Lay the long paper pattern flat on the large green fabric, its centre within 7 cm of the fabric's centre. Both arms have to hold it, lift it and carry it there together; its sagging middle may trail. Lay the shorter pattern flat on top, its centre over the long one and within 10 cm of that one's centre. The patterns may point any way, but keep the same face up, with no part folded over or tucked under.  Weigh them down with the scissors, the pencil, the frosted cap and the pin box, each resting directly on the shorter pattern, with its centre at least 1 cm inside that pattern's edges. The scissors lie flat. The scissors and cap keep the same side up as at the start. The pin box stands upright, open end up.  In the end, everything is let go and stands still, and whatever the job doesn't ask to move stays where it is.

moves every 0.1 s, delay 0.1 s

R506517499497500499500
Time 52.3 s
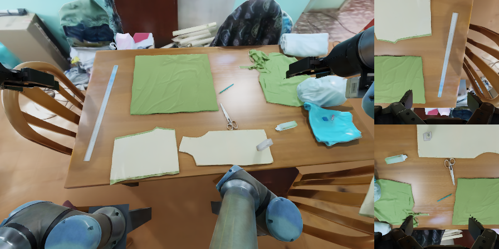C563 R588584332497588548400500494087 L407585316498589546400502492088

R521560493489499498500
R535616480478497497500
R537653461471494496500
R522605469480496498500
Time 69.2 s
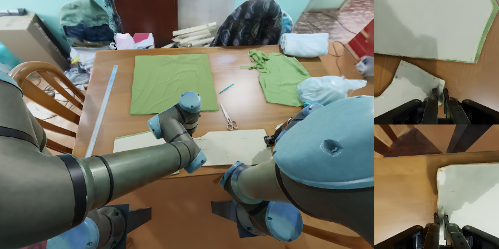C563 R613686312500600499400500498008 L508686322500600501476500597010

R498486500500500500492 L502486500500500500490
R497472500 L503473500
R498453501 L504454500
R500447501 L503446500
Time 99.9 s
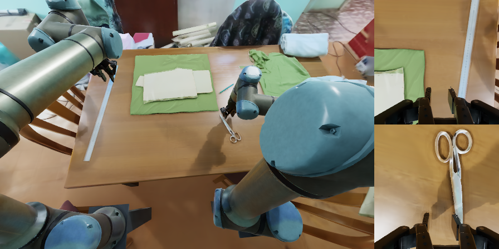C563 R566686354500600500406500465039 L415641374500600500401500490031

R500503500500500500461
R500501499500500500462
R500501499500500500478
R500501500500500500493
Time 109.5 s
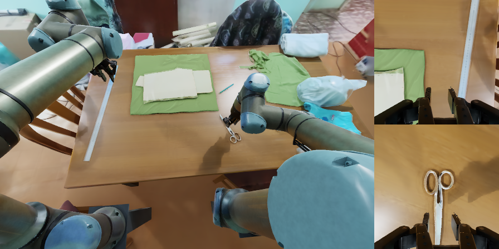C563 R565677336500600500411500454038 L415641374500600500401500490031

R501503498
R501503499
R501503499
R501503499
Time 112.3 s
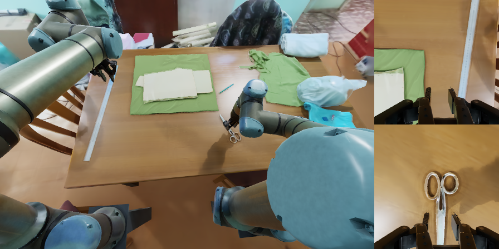C563 R566684335500600500411500454038 L415641374500600500401500490031

R500504499
R500503499
R500503499
R500503499
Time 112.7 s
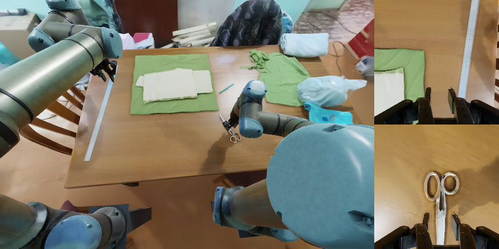C563 R566685335500600500411500454038 L415641374500600500401500490031

R500504500
R500503500
R500503499
R500503499
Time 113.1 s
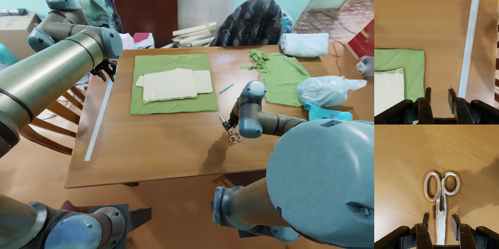C563 R566686335500600500411500454038 L415641374500600500401500490031

R500503499
R500503500
R500503499
R500504499
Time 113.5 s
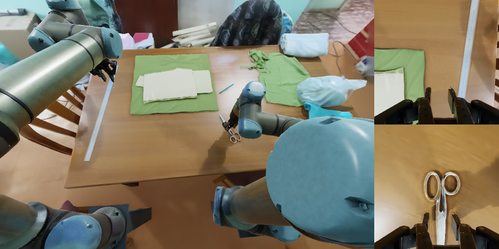C563 R566687335500600500411500454038 L415641374500600500401500490031

R500504499
R500503500
R500502499
hold
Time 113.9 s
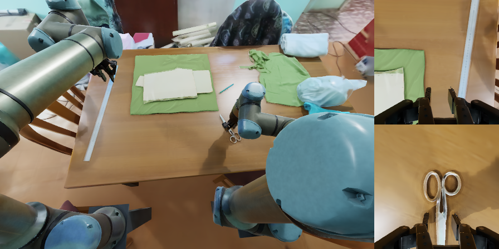C563 R566688335500600500411500454038 L415641374500600500401500490031

R500501499
R500501500
R500502500
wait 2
R500501499
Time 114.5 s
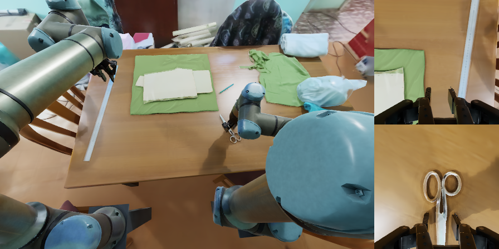C563 R566688335500600500411500454038 L415641374500600500401500490031

hold
R500501500
R501501500
hold
R501501500
hold
R500501500
R500501500
hold
R500501500
R500501500
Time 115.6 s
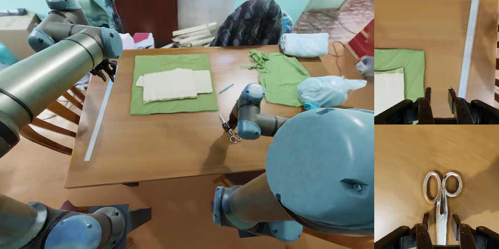C563 R566689335500600500411500454038 L415641374500600500401500490031

R500502500
hold
hold
R500500500
R500500500
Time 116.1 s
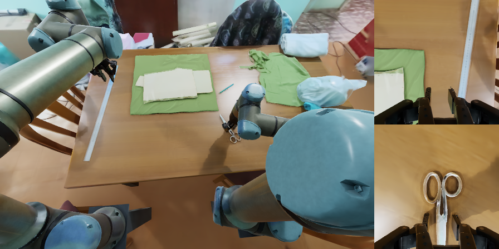C563 R566689335500600500411500454039 L415641374500600500401500490031

hold
hold
hold
hold
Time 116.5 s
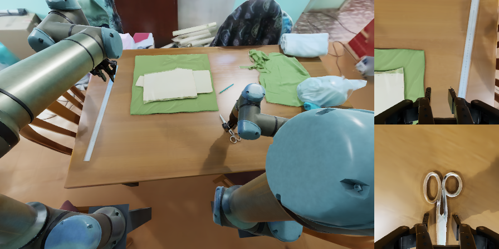C563 R566689335500600500411500454039 L415641374500600500401500490031

R500499500500500500461
R499498500500500500461
R499498500500500500462
R499499501500500500478
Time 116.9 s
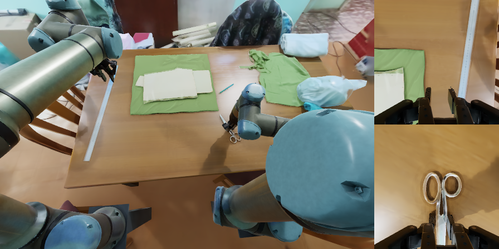C563 R566688335500600500411500454018 L415641374500600500401500490031

R500499501500500500482
R500499501500500500482
R500500500500500500482
hold
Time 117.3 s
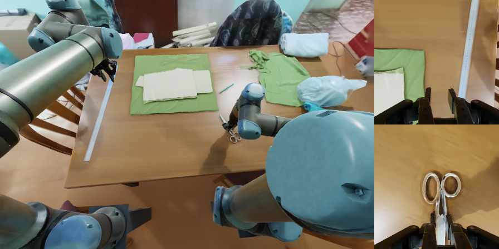C563 R566688335500600499411500454018 L415641374500600500401500490031

R498484502
R496468502
R492459505
R490464507
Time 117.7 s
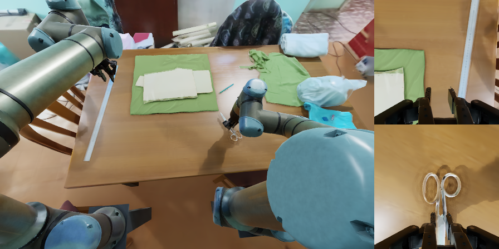C563 R565679336500600500411500454018 L415641374500600500401500490031

R492480506
R497491503
R500500499
hold
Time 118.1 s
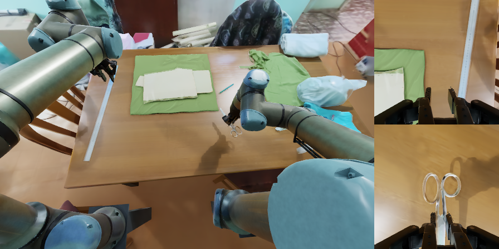C563 R563674337500600500411500454018 L415641374500600500401500490031

R499500502
R495498511500501500490
R490494524500502500490
R483491538500503500490
R476489548500504500490
R467489557500505500490
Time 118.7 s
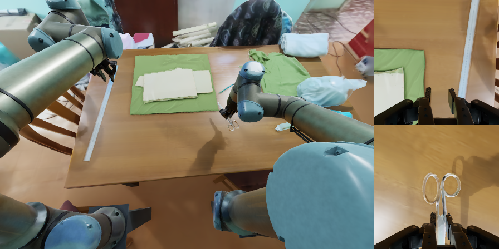C563 R557671349500600500410500457018 L415641374500600500401500490031

R458490563500505500490
R449492567499505500490
R439494567499506500490
R430497565500507500490
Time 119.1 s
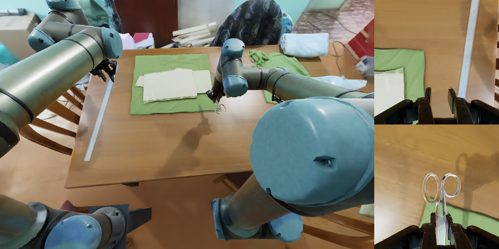C563 R540668373500600500407500464018 L415641374500600500401500490031

R421502561500507500490
R415506555500506500490
R411509547500506500490
R409512537500506500490
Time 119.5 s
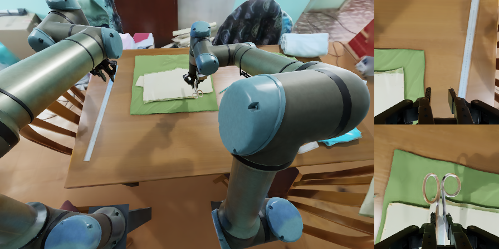C563 R509669393500600500404500471018 L415641374500600500401500490031

R411514528500506500490
R415516520499506500490
R422516512500505500490
R431516506500504500490
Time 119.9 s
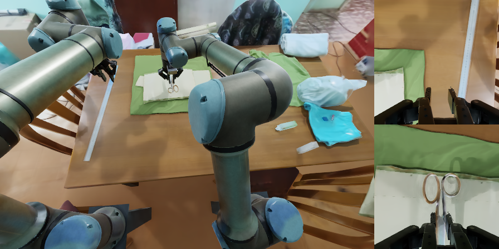C563 R478674402500600500402500479018 L415641374500600500401500490031

R443514501500503500490
R458512500499503499490
R475508499
R489504499
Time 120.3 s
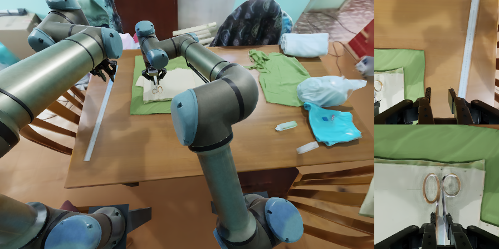C563 R461678402500600500402500482018 L415641374500600500401500490031

R498502499
hold
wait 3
R500502500
R500503500
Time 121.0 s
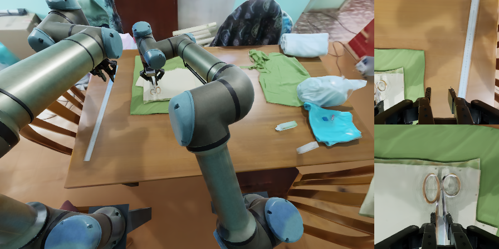C563 R460678402500600499402500482018 L415641374500600500401500490031

R500503500
R500503500
R500503500
R500503500
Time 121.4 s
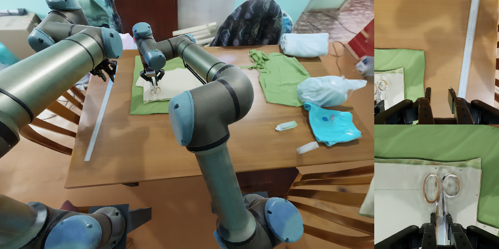C563 R460679402500600499402500482018 L415641374500600500401500490031

R500503500
R500502500
R500503500
R500503500
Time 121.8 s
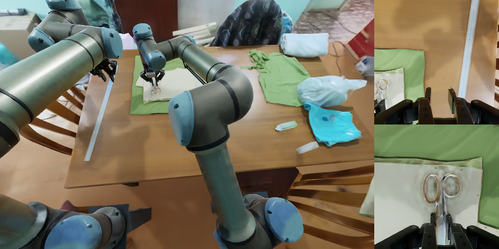C563 R460680402500600499402500482018 L415641374500600500401500490031

R500503500
R500503500
R500503500
R500503500
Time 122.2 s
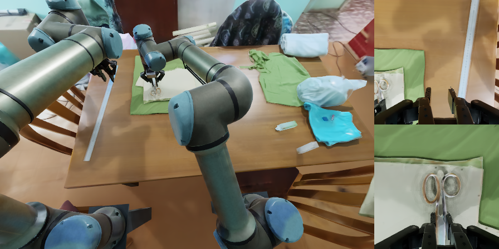C563 R460681402500600499402500482018 L415641374500600500401500490031

R500503500
R500503500
R500503500
R500503500
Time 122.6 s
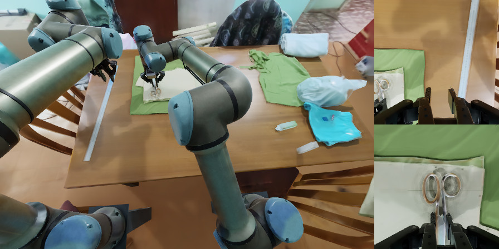C563 R460682402500600499402500482018 L415641374500600500401500490031

R500503500
R500503499
R500503499
R500503500
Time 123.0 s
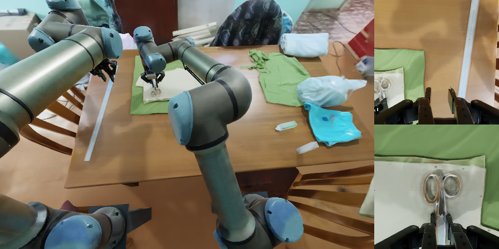C563 R460683402500600499402500482018 L415641374500600500401500490031

R500502500
R500502500
R500501500
R500501501
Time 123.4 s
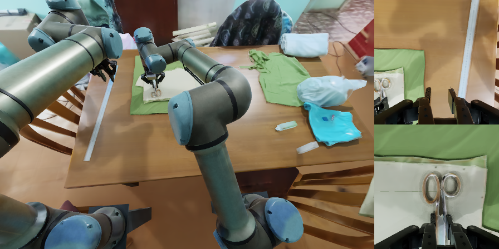C563 R460684402500600499402500482018 L415641374500600500401500490031

hold
R500502500
hold
R500501500
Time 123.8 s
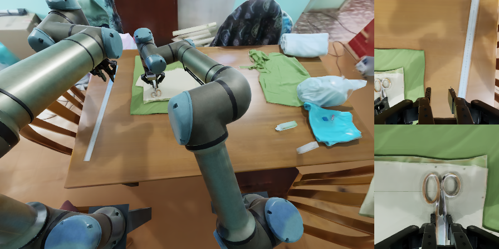C563 R460685402500600499402500482018 L415641374500600500401500490031

R500501500
R500502500
hold
hold
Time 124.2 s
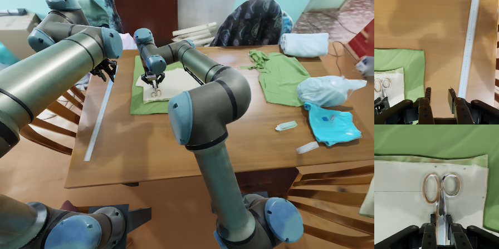C563 R460685402500600499402500482018 L415641374500600500401500490031

R500501500
R500502500
R500502500
R500502500
R500500500
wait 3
R500499500500500500514
R500498500500500500512
R500498500501500500512
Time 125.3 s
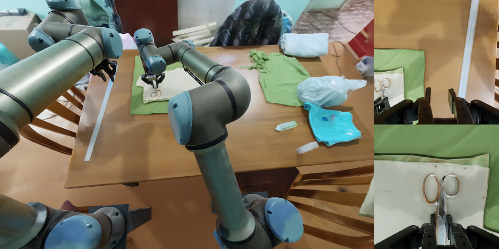C563 R460685402500600499402500482024 L415641374500600500401500490031

R500498500501500500506
R502483501
R504466501
R509457501
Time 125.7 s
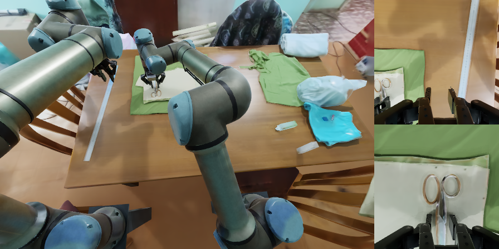C563 R461681401501600500402501482030 L415641374500600500401500490031

R513460502
R510476502
R505489501
R501497501
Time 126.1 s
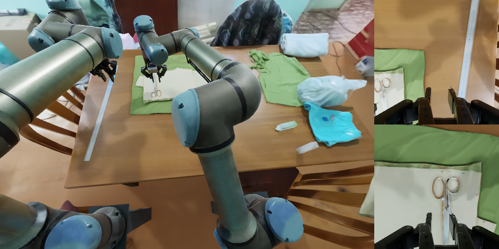C563 R464672402501600500402501482030 L415641374500600500401500490031

R501497501
R501497501
R501497501
R501498501
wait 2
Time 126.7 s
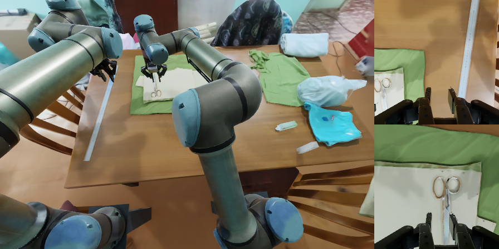C563 R464671402500600500402500482030 L415641374500600500401500490031

hold
R515501506500504500500
R555504519500516500500
R611509532500532501500
R659513533500545501500
R613510519500532500500
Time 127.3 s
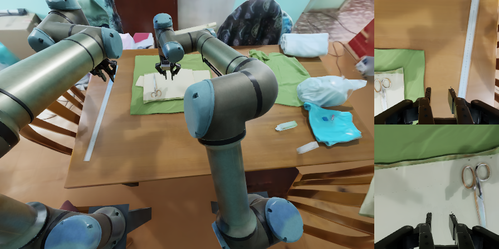C563 R489673410500600500400500508030 L415641374500600500401500490031

R623511506499535500500
R637513493500540500500
R622512492500535500500
R600509483500531500500
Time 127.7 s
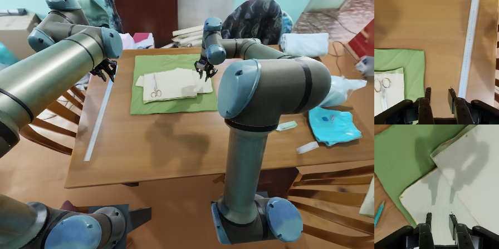C563 R545678411500600500419500559030 L415641374500600500401500490031

R587509478500528500500
R589510475500528500500
R538504488500512500500
R509501497
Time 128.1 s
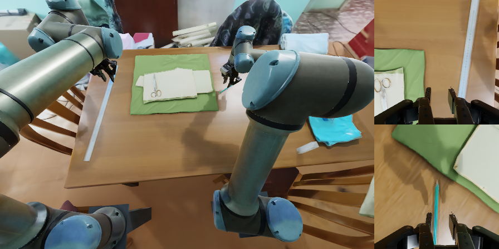C563 R570681405500600500438500579030 L415641374500600500401500490031

hold
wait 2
R499505500
R499510500
R499514500
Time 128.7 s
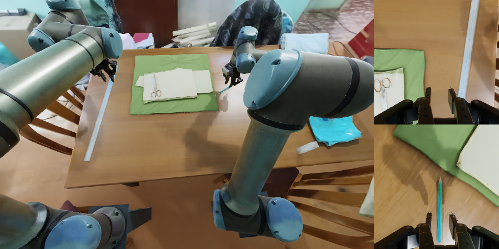C563 R570682405500600500438500579030 L415641374500600500401500490031

R499515499
R499514499
R499514499
R499511500
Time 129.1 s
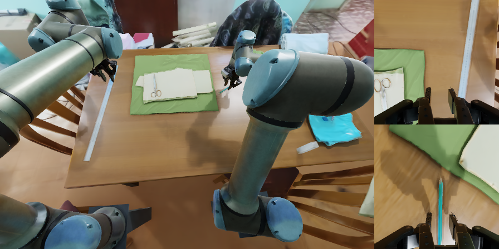C563 R570686405500600500438500579030 L415641374500600500401500490031

R499509500
R499505500500500500470
R499503499500500500470
R499502499500500500471
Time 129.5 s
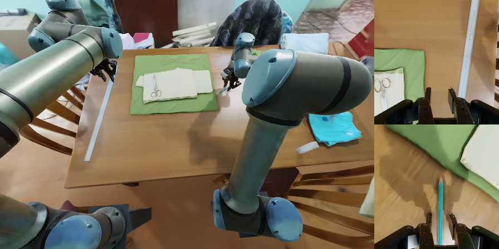C563 R570688405500600500438500579014 L415641374500600500401500490031

R499501499500500500486
R500501500500500500495
R499501500500500500495
R497485500500500500495
R495469500
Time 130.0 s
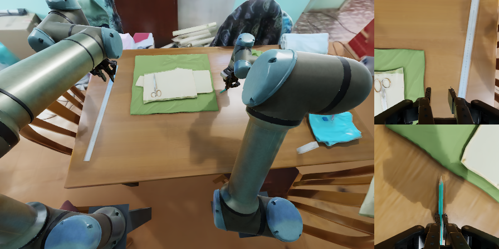C563 R570688405500600500439500579005 L415641374500600500401500490031

R491460501
R488463501
R490478501
R495489501
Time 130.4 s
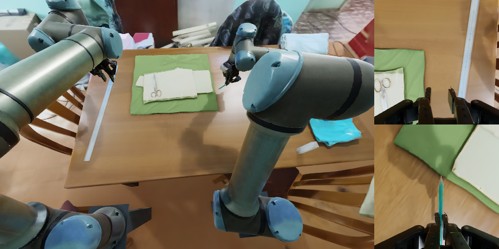C563 R566675405500600500438500579005 L415641374500600500401500490031

hold
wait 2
R489499505500496500495
R458500515500484500495
R414502524500469500495
